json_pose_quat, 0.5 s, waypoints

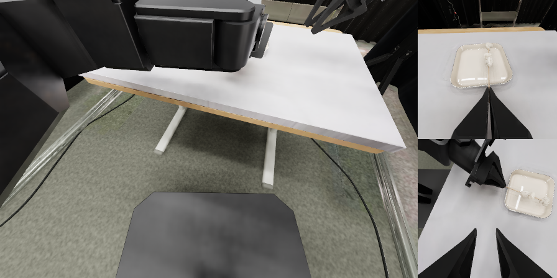R 597 -208 103, -2 54 -84, 100 3 -1, 35. L 638 -79 38, 80 -29 -53, -34 -94 0, 1. Base. Camera 219 24 226, 51 0 -86, 2 -100 1
{"right": {"position": [0.597, -0.208, 0.103], "rotation": [0.205, -0.670, -0.687, -0.195], "gripper": 0.035}, "left": {"position": [0.638, -0.079, 0.038], "rotation": [0.084, 0.861, -0.152, 0.477], "gripper": 0.001}, "base": [0.000, 0.000, 0.000]}

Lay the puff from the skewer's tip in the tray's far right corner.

{"right": {"position": [0.598, -0.210, 0.101], "rotation": [0.203, -0.672, -0.685, -0.193], "gripper": 0.034}, "left": {"position": [0.628, -0.045, 0.056], "rotation": [0.161, 0.815, -0.273, 0.485], "gripper": 0.000}}
